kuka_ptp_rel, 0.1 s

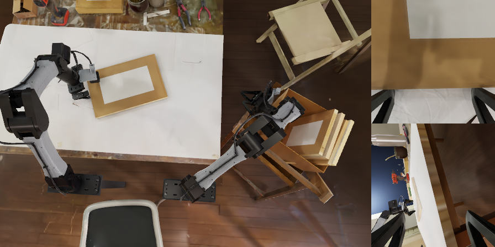R joints -49 152 115 -81 -67 -29, 394 -447 37, 58 74 -34, -21 -27 -94, 76. L joints 6 125 90 -53 8 76, 417 252 18, 5 -14 -99, -94 -35 0, 98. Camera 20 -223 1039, 24 2 -97, 6 -100 -1

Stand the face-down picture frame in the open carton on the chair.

R: GRIP(76.6)
L: PTP_REL {A1 -0.51, A2 0.53, A3 0.94, A4 -0.38, A5 0.08, A6 -0.08}
L: GRIP(98.2)
